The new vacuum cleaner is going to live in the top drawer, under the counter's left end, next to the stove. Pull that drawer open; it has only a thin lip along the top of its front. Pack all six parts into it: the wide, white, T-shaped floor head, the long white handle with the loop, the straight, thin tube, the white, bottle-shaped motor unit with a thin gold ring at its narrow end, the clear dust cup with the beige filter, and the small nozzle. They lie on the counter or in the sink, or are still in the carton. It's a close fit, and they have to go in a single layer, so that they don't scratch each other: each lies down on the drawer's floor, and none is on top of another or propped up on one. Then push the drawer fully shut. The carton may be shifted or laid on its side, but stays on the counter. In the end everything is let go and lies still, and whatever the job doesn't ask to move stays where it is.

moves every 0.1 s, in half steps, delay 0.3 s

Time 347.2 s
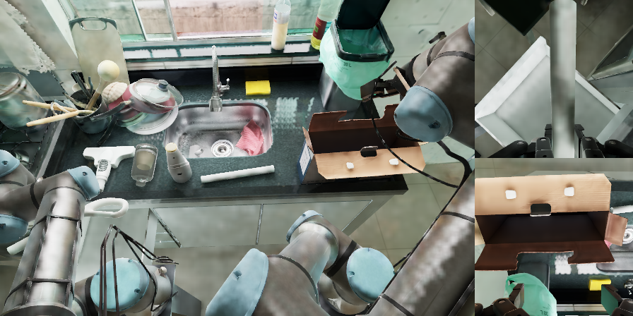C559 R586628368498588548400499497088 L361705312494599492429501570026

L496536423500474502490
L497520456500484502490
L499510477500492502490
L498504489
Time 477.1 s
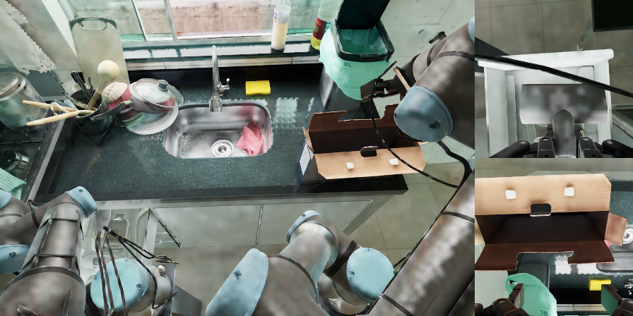C559 R586628368498588548400499497088 L362720302505600497400505501022

L501502496
hold
hold
hold
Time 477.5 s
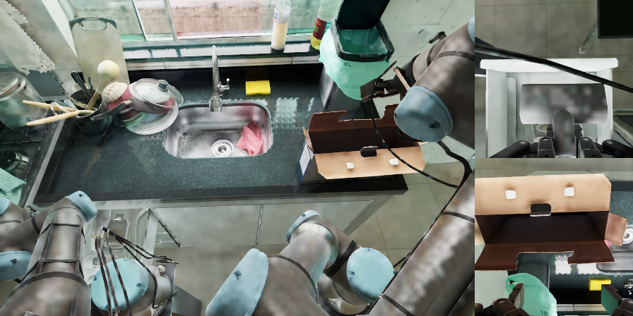C559 R586628368498588548400499497088 L362721299505600497400505497022

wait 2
L500506502
L497520505
L494542511
L492568517498500500490
L492594519
L494616517
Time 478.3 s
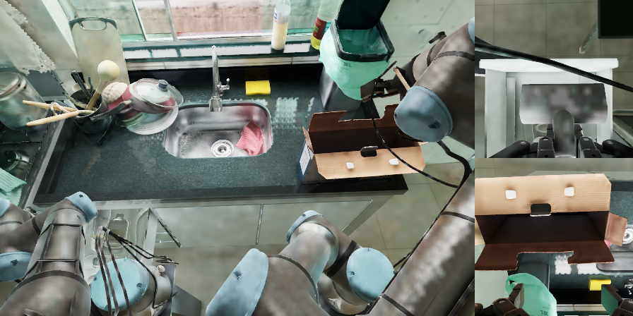C559 R586628368498588548400499497088 L362722299505600497400505497022

L500632510496500499490
L508640502
L516642491
L522636482496500499490
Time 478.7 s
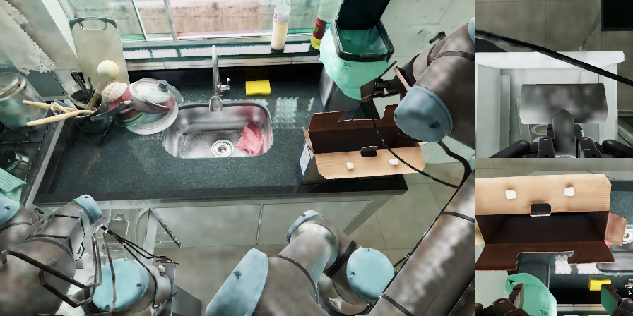C559 R586628368498588548400499497088 L361732301505600497400505497022

L528626473
L531610468496500499490
L532592466
L527570469
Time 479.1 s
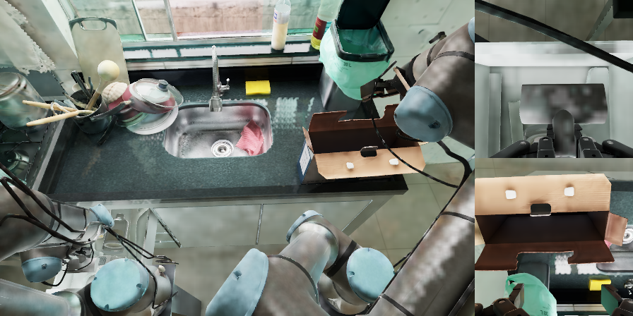C559 R586628368498588548400499497088 L362749301506600495400505496022

L522550474
L514530483
L508518490
L505510495
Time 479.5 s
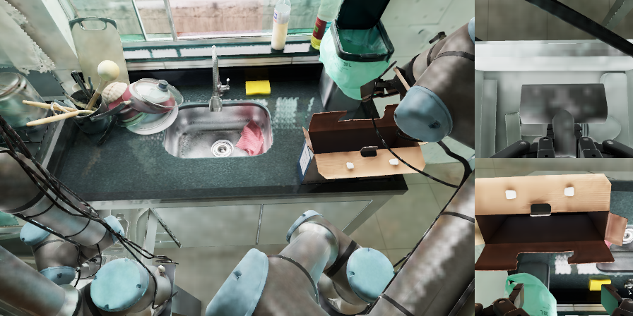C559 R586628368498588548400499497088 L366760297506600494400506496022

L502504498
hold
hold
hold
